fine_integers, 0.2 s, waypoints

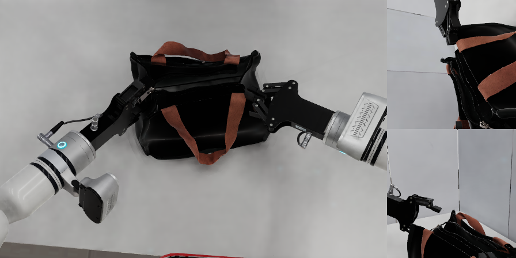R 402 -42 185, 40 89 -22, 91 -41 0, 4. L 384 140 177, 76 -55 -35, -31 16 -94, 59. Camera 104 30 1000, 27 2 -96, 9 -100 0
40172,-4208,18515,-17047,-11009,-13689,403,38372,14023,17745,-10619,19687,-14067,5920

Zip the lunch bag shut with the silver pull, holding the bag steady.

39850,-4681,16791,-17541,-11238,-13392,295,38514,14414,19073,-10400,19916,-13792,5920
